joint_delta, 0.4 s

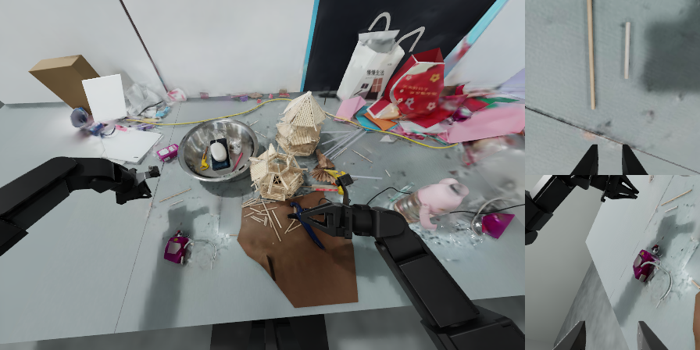R joints 17 25 11 -111 -89 22 63, 329 -78 246, 11 98 -17, 44 -20 -88, 30. L joints 17 -59 -33 77 33 -54 -48, 446 433 114, 8 -10 -99, -90 -44 -2, 14. Torso joints 0. Base. Camera 217 25 650, 49 1 -87, 0 -100 -1

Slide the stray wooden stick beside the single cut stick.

R500500500500500500500501 L493500502507503498499502 B500500500
